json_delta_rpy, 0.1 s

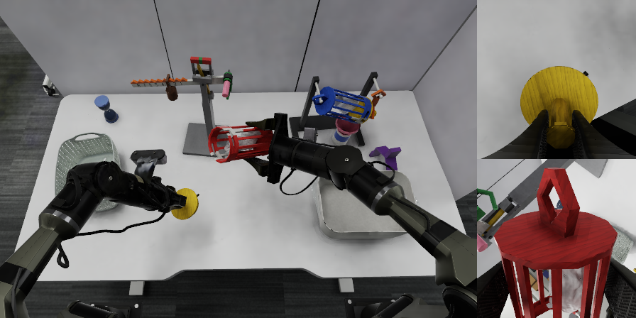R 351 -19 260, 52 72 -46, -72 9 -69, 71. L 239 153 189, 14 -41 -90, -28 -89 37, 17. Camera -1 11 857, 46 0 -89, -1 -100 0

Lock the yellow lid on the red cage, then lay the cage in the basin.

{"right": {"grip": 0.31}, "left": {"position": {"x": -1.3, "y": -4.8, "z": 20.7}, "rotation": {"roll": -3.1, "pitch": -2.0, "yaw": 0.9}, "grip": 0.00}}
